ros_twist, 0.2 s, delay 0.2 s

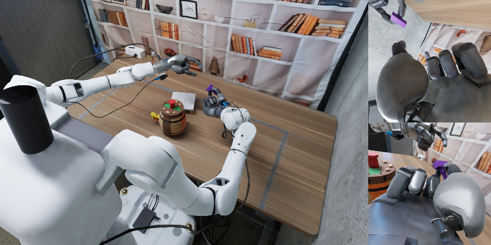R 627 -144 232, 64 66 39, 5 -55 84, 11, tips -55 -154 228, -55 -175 228, -28 -136 138, -7 -141 132, 7 -152 120. L 669 -42 273, -2 -91 -42, 100 0 -3, 57, tips -72 133 222, -72 203 222, -32 148 125, -15 158 120, 5 162 111. Camera -231 -439 965, 60 31 -73, 46 -89 0

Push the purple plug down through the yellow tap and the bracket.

right_twist: {linear: {x: 0.045, y: 0.034, z: 0.009}, angular: {x: 0.12, y: 0.04, z: 0.02}}
right_gripper: {position: 0.000}
right_thumb: {thumb_x: 0.000, thumb_y: 0.000, thumb_z: 0.000}
right_index: {index_x: 0.000, index_y: 0.000, index_z: 0.000}
right_middle: {middle_x: 0.000, middle_y: 0.000, middle_z: 0.000}
right_ring: {ring_x: 0.000, ring_y: 0.000, ring_z: 0.000}
right_little: {little_x: 0.000, little_y: 0.000, little_z: 0.000}
left_twist: {linear: {x: 0.000, y: 0.000, z: 0.000}, angular: {x: 0.00, y: 0.00, z: 0.00}}
left_gripper: {position: 0.060}
left_thumb: {thumb_x: 0.000, thumb_y: 0.000, thumb_z: 0.000}
left_index: {index_x: 0.000, index_y: 0.000, index_z: 0.000}
left_middle: {middle_x: 0.000, middle_y: 0.000, middle_z: 0.000}
left_ring: {ring_x: 0.000, ring_y: 0.000, ring_z: 0.000}
left_little: {little_x: 0.000, little_y: 0.000, little_z: 0.000}
